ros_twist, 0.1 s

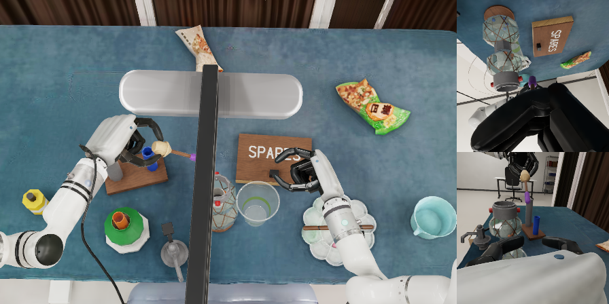R 437 -118 181, 18 98 -11, 98 -17 7, 26, tips 1 100 118, -13 124 146, -18 70 92, -34 75 80, -51 77 69. L 447 120 263, 3 -81 -59, 98 -9 17, 25, tips -2 98 118, 17 122 145, 20 69 88, 37 74 78, 53 77 69. Camera 7 -18 1209, 42 0 -91, 0 -100 0

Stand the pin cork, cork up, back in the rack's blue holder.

right_twist: {linear: {x: 0.049, y: -0.043, z: -0.105}, angular: {x: -0.74, y: 0.01, z: -0.08}}
right_gripper: {position: 0.033}
right_thumb: {thumb_x: 0.000, thumb_y: 0.000, thumb_z: 0.000}
right_index: {index_x: 0.000, index_y: 0.000, index_z: 0.000}
right_middle: {middle_x: 0.000, middle_y: 0.000, middle_z: 0.000}
right_ring: {ring_x: 0.000, ring_y: 0.000, ring_z: 0.000}
right_little: {little_x: 0.000, little_y: 0.000, little_z: 0.000}
left_twist: {linear: {x: 0.060, y: 0.046, z: -0.034}, angular: {x: 0.69, y: -0.01, z: 0.06}}
left_gripper: {position: 0.010}
left_thumb: {thumb_x: 0.000, thumb_y: 0.000, thumb_z: 0.000}
left_index: {index_x: 0.000, index_y: 0.000, index_z: 0.000}
left_middle: {middle_x: 0.000, middle_y: 0.000, middle_z: 0.000}
left_ring: {ring_x: 0.000, ring_y: 0.000, ring_z: 0.000}
left_little: {little_x: 0.000, little_y: 0.000, little_z: 0.000}
